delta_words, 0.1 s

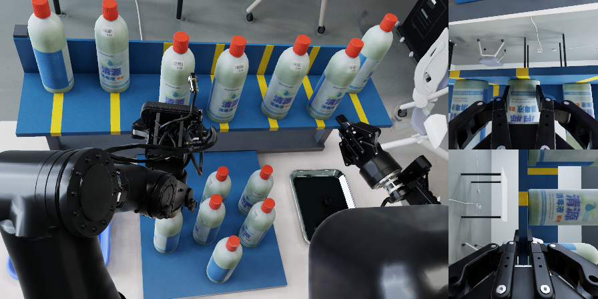R 386 670 567, -49 0 87, 0 -100 0, 14. L 7 640 504, 1 51 86, -100 1 1, 42. Camera 994, 14 82 56, 99 -17 0

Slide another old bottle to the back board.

R close 14 L left 7 away 27 tipaway 0 close 1
